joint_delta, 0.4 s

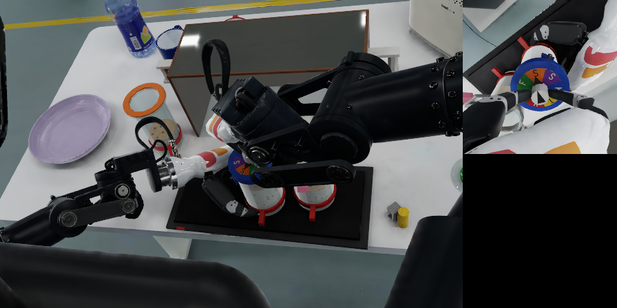R joints 95 -21 -11 103 -78 16 -32, 377 -8 148, 8 -6 -99, 58 81 0, 19, tips -9 111 203, -9 154 207, -16 119 145, -37 124 145, -55 128 144. L joints -30 13 -38 -72 100 -11 -5, 382 -1 37, -32 -70 -64, 91 -42 0, 71, tips -17 100 185, -14 196 188, 1 134 131, 21 141 129, 39 150 128. Camera -16 -215 715, 54 32 -77, 21 -95 -25

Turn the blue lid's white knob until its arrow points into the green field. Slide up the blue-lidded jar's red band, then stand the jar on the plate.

R509458455397292428877481m500500500 L500500500500501500500454t500500500l500500500
